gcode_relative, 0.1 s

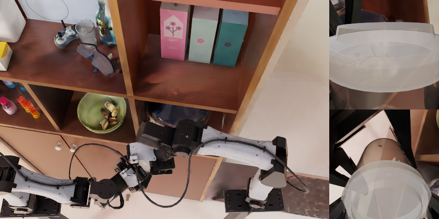R 87 -41 236, 9 38 -92, 98 13 14, 76. L 92 -18 182, 66 -73 -16, -74 -59 -34, 76. Camera -243 -73 1215, 45 -1 -89, -2 -100 0

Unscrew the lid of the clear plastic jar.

T1 G91 G1 X-2.6 Y-3.2 Z-0.1 A-1.0 B-2.2 C4.7 S35.7
T2 G91 G1 X0.0 Y0.0 Z0.0 A0.2 B0.2 C-0.1 S34.9
